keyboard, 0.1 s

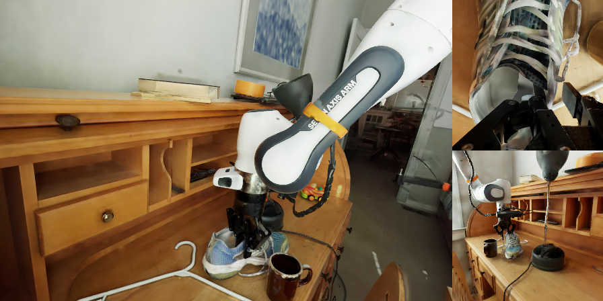R 80 378 478, 1 100 -1, 59 -1 -81, 25. Camera 456, 3 26 97, 100 -10 0

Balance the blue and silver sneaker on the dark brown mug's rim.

> x2
